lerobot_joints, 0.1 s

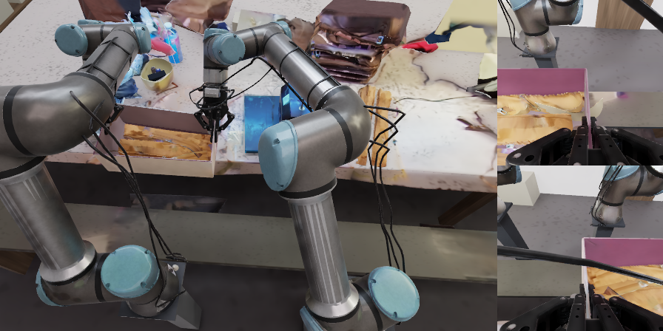R joints 119 -49 55 -62 -73 22, 436 172 401, -61 1 -79, -1 100 2, 6. L joints 98 -68 84 -70 -85 6, 433 528 408, -58 0 -81, -2 100 1, 6. Camera -155 22 1158, 55 3 -84, 8 -100 1
{"right_j1.pos": 118.6, "right_j2.pos": -48.6, "right_j3.pos": 54.8, "right_j4.pos": -62.2, "right_j5.pos": -72.8, "right_j6.pos": 22.2, "right_grip.pos": 7, "left_j1.pos": 98.5, "left_j2.pos": -68.5, "left_j3.pos": 83.8, "left_j4.pos": -70.0, "left_j5.pos": -85.2, "left_j6.pos": 5.6, "left_grip.pos": 6}

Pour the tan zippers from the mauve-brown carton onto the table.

{"right_j1.pos": 119.0, "right_j2.pos": -51.3, "right_j3.pos": 57.6, "right_j4.pos": -70.5, "right_j5.pos": -76.3, "right_j6.pos": 24.9, "right_grip.pos": 0, "left_j1.pos": 98.5, "left_j2.pos": -71.4, "left_j3.pos": 86.5, "left_j4.pos": -78.4, "left_j5.pos": -85.8, "left_j6.pos": 6.4, "left_grip.pos": 0}
